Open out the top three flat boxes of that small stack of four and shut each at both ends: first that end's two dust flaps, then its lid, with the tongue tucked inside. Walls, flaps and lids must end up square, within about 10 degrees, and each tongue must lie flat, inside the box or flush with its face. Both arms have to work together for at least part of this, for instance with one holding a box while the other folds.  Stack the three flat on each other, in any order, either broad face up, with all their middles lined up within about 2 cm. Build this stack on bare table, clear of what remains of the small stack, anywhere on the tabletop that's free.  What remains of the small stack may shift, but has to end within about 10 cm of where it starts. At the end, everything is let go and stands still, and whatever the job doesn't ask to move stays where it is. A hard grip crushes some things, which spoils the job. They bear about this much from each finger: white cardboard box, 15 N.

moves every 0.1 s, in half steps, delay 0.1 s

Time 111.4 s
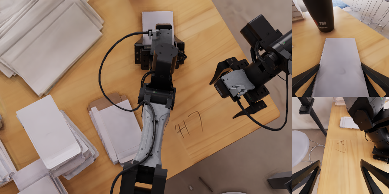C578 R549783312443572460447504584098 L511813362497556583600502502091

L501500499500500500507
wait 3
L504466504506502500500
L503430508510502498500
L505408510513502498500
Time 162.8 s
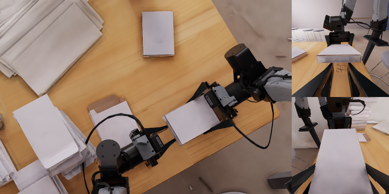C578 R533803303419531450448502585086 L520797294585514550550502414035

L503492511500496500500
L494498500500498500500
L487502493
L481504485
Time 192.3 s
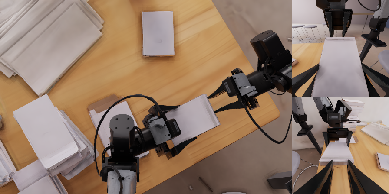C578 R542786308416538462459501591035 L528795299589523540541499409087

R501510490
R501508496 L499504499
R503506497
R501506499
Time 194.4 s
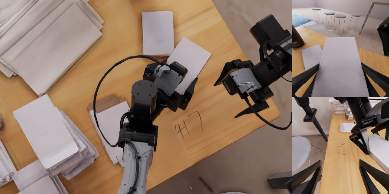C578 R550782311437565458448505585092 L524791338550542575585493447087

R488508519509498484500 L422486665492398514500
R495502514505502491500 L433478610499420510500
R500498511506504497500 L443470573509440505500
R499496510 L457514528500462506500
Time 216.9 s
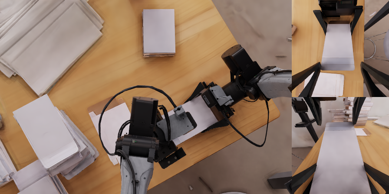C578 R533811305419532450448503585086 L516796292539589524552500414097

hold
hold
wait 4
L490508499503502491500
L482516499504502484500
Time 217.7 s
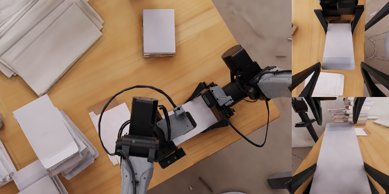C578 R533812305419532450448503585086 L516796293539589525552501415097

L479522494504504481500
L485528481498506482500
L504520479497508489500
L514512483497508494500
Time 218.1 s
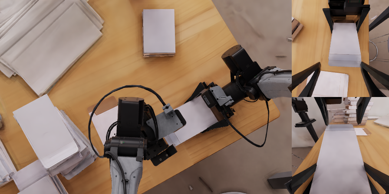C578 R533812305419532450448503585086 L512797295544585528553500415097

L514512483497506497500
L511512485497506497500
L509512484497506497495
L509512484497506497495
L509512484497506497495
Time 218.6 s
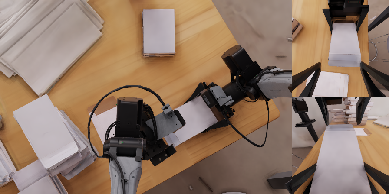C578 R533812305419532450448503585086 L512797295544585528553500415094

L509512484497506497495
L508512486497504497495
L507508490498504496495
L505502494
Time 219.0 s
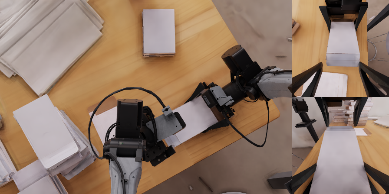C578 R533811305419531450448503585086 L512799293545585526552499415086

L504500498
hold
hold
hold
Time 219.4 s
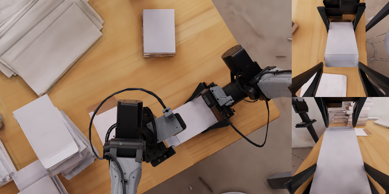C578 R533811305419531450448503585086 L513799293547585526551498414085

L500500500499500501495
L500500500499500501495
L500500500500500500495
hold
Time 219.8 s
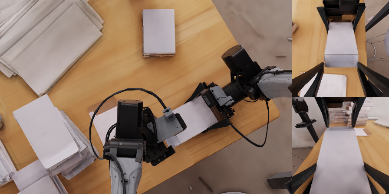C578 R533811305419531450448503585086 L513799293547585526551498414080

hold
hold
hold
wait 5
L500500500500500500512
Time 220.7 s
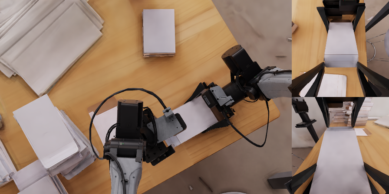C578 R533811305419531450448503585086 L513799293547585526551498414078

L500500500500500500512
L500500500500500500506
hold
hold
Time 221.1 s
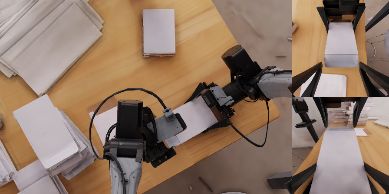C578 R533811305419531450448503585086 L513799293547585526551498414090

hold
L498514496499500501500
L498528493496502502500
L498518496499500501500
L497504503
L497502503
L497502503
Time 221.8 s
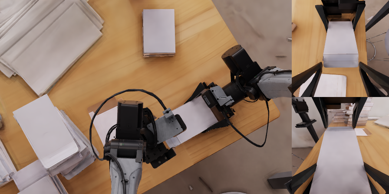C578 R533811305419531450448503585086 L513799292547585526550498414090

L497502503500498500495
L497502503500498500495
L497502503
L497502503
hold
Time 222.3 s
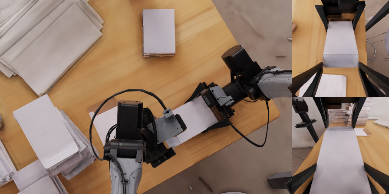C578 R533811305419531450448503585086 L513799292547585526550498414086

hold
L499502501500498500495
L499502501500498500495
L499502501500498503495
L499502501500500503495
hold
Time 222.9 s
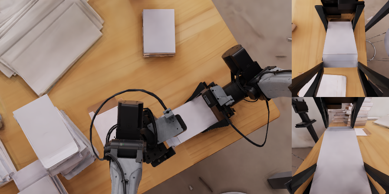C578 R533811305419531450448503585086 L513799292547584526550498414081

L496502502
L497502503500498503507
L497502503
L496502502
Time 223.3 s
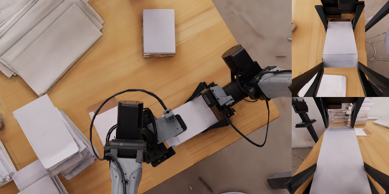C578 R533811305419531450448503585086 L513799292547584526550498414081

L496502502
hold
hold
L506472505504500498500
L515442511506500497500
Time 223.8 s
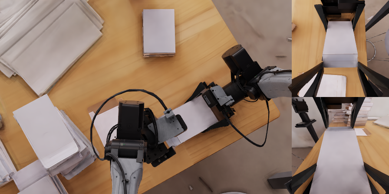C578 R533811305419531450448503585086 L513800292546585526550499414081

L507448510512498481500
L499460507520494464500
L504470504533496438500
R497500494 L504478498540498422500
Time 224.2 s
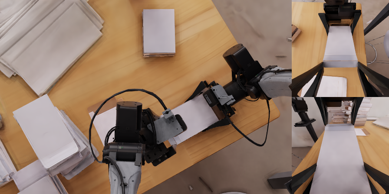C578 R533812306419532451449500586086 L515797294557574535550501414081

R498498493 L503496491538498412500
R500498489494498500500 L497514480532500410500
R501498487 L495518476520504420500
R501500484500494503500 L495532468498506429500
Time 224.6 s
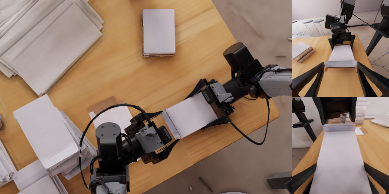C578 R533811307418532452451503587086 L516794297579531552551512415079

R501500484502494504500 L496534472483506448500
R501498490502494504500 L496536477473506461500
R501498496 L497524489478502477500
L500514497484500488500
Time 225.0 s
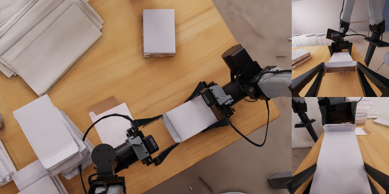C578 R533812305420532450449505586086 L517795294586505550550506413079

R499498504504500504500 L497512500484498493500
R499498504 L497514500487498496500
R499498504 L496514502491498497500
R500502508 L499514499493500499500
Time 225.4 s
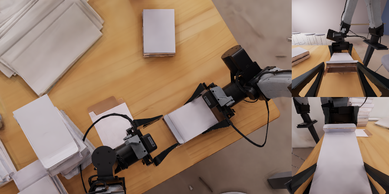C578 R533811304420529448446502584086 L517795295586505551551501414079

R502506513501506496500 L500514497
R500506511501506493500 L500514497
R502508510501506493500 L501512496
R502506510500504494500 L500510497
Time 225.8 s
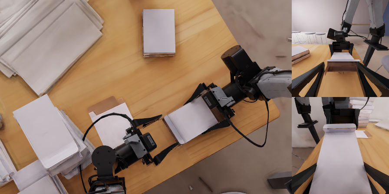C578 R533811304420529448446501584086 L516796295586506551551499414079

R503506508500504494500 L500506497
R500504506
R499502504
hold
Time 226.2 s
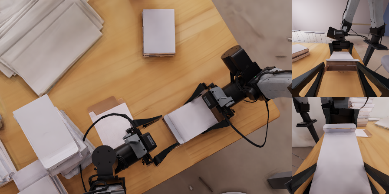C578 R533811304420531449447502585086 L516797295586506551551497414079

hold
hold
R499496501
R499496501
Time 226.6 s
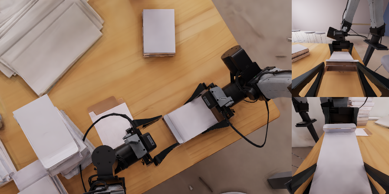C578 R533812304420531449447502585086 L516797295586506551551498414079

R497496503
R499496501
R497496503
R497496503 L499498501500500500520
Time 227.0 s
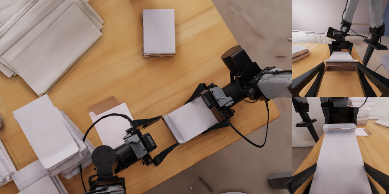C578 R533812304420531449447502585086 L516797295586506551551498414079

R497496503 L499500501500500500520
R499496501 L499498501501498501509
R497496503
hold
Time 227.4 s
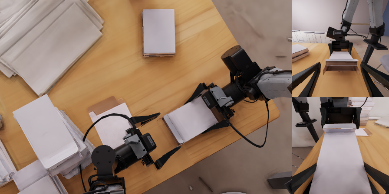C578 R533812305420531449447502585086 L516797294586506551551498414097

hold
L487494493
L474490484503500503500
L470496480500500506500
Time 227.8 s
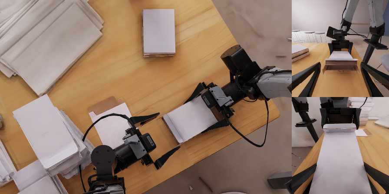C578 R533811305420531449447502585086 L515798295586507551551498414097

L475498474500504508500
L484488491508502515500
L486480509515498519500
L504482504515502519500
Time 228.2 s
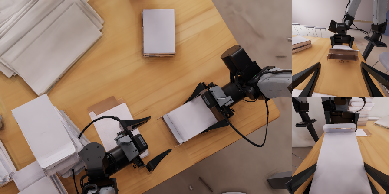C578 R533811305420531449447502585086 L510802293585514551553493415097

L520486499511506518500
L520490502510504512500
L514492508512502508500
L510488510510502504500
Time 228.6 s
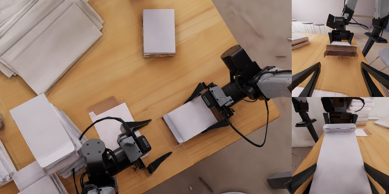C578 R533811305420531449447502585086 L511804291584520550552494415097

L509488508509502503500
L510488507507502501500
L510488507506502503500
L509490505
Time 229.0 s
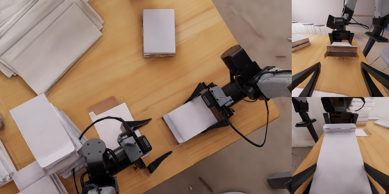C578 R533811305420531449447502585086 L511804292584520550552496415097

L509490505
L507490504
L506492503
L503492503
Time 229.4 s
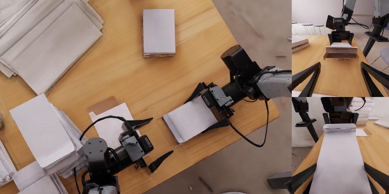C578 R533811305420531449447502585086 L512803292584520550551498414097

L500492503
L500492503
L500494500
L500494500
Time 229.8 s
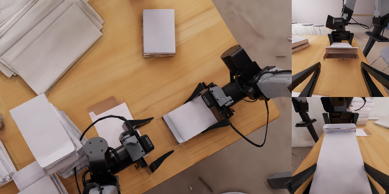C578 R533811305420531449447502585086 L512803292584520550551498414097

L500494500
hold
hold
hold
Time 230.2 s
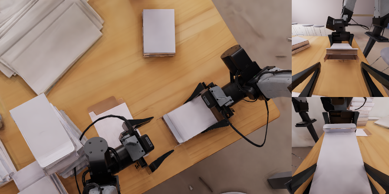C578 R533811305420531449447502585086 L512802293584520550551499414097

hold
L509512487500496500500
L520524475501494501500
L522522485500494500500
L514520502494496497500
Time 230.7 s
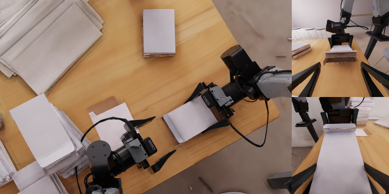C578 R533811305420531449447502585086 L515801292584517552552507415097

L502520507491496497495
L497522503491496497495
L497522500491498497495
L499524499491498497495
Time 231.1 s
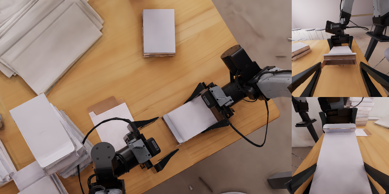C578 R533811305420531449447502585086 L515800293583517553553507415092

L499522499491498497495
L499524499491498497495
L499522499491498497495
L499522499491498497495
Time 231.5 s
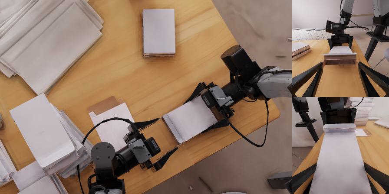C578 R533811305420531449447502585086 L515801293583517553553506415085

L499516499493498499495
L499508499497500500495
L500504500500500500495
L500504500500500500495
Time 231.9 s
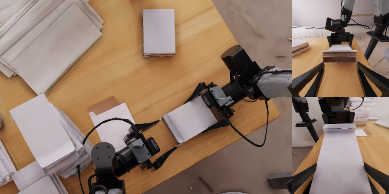C578 R533811305420531449447502585086 L515803293583518553553503416077

L499502499500500500495
L500500500500500500495
L500498500500500500495
hold
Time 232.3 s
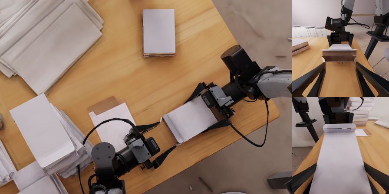C578 R533811305420531449447502585086 L515803292583518553553503416071

hold
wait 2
L503500503500500500495
L506502505500500500495
L509502508500500500495
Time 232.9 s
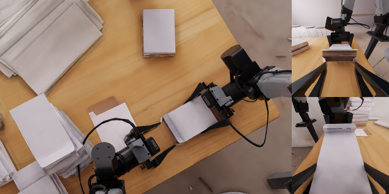C578 R533811305420531449447502585086 L515803293583518553554503416066

L512504508
L510504507
L510506507
L509504505
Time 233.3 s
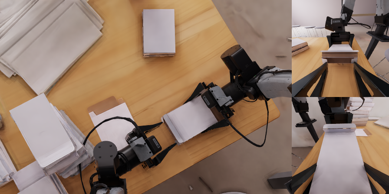C578 R533811305420531449447502585086 L516804293583518553553502416062

L509504503
L506502503
L506502503
L506502503
L506502503
L504502501
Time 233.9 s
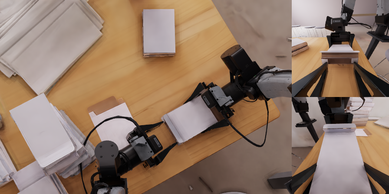C578 R533811305420531449447502585086 L517804294583518553554502416062

L504502501
hold
hold
L503502497
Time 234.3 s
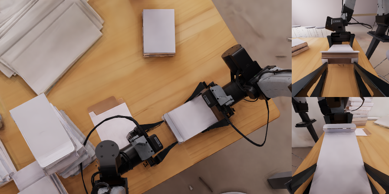C578 R533811305419531450448502585086 L517804294583518553554503416062

L503502497
L503502497
L503502497
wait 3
L490494485500502500500
L478488471503504500500
L469486471
L464480474504502501500
L464472486507498501500
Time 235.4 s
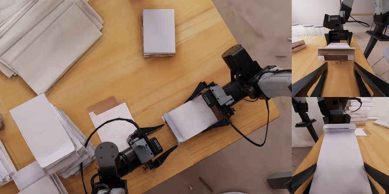C578 R533811305419531450448502585086 L517806292583519552552500415062

L473472488507498501500
L481476491
L481476491
L481476491
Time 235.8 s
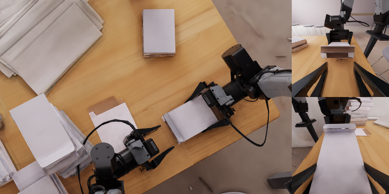C578 R533811305419531450448502585086 L515805291583519552553501415062

L481476491
L483474492
L486478495
L493488496
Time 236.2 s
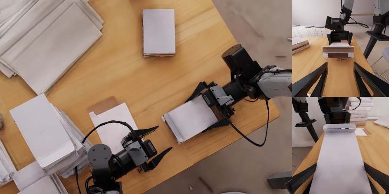C578 R533811305419531450448502585086 L513803291583519553553502416062

L497498497
hold
hold
hold
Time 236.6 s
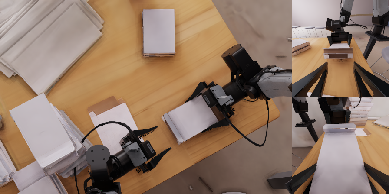C578 R533811305419531450448502585086 L513802290583518553553503415062

L503508514501496499500
L508516529501494499500
L493520534
L474526539494496497500
L473518543
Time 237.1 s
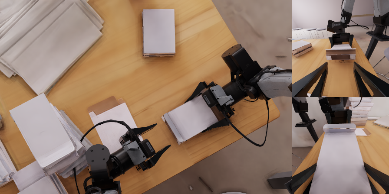C578 R533811305419531450448502585086 L512802293583516554554506416062

L476514543
L503518541
L524522539497498500500
L529524533
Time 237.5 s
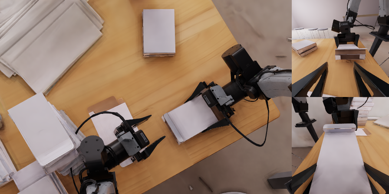C578 R533811305419531450448502585086 L509802299582516555555506417062

L529524530494498500500
L521522528496496499500
L514522526496496499500
L513516507496496499500
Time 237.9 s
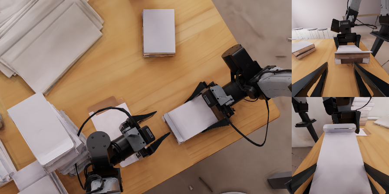C578 R533811305419531450448502585086 L513803300582516554554505416062

L515508492496496499500
L516508482496496499500
L518508478494496500500
L516500482
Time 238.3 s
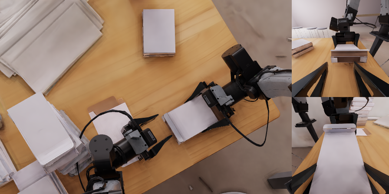C578 R533811305419531450448502585086 L514804298582517554555503416062

L515492487
L515492490
L515494490
L505496494
